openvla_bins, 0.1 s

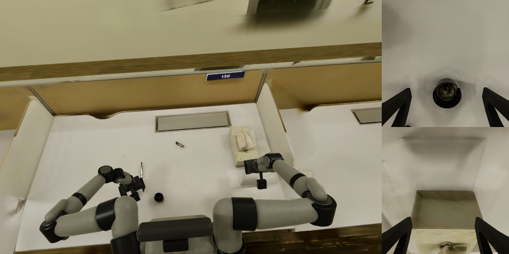R 322 212 1136, -1 28 96, -99 10 -4, 69. L -296 356 1165, 12 73 67, -89 38 -26, 80. Camera 1180, -2 -56 -83

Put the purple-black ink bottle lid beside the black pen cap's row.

128 128 128 128 128 128 197 129 128 128 128 129 128 109
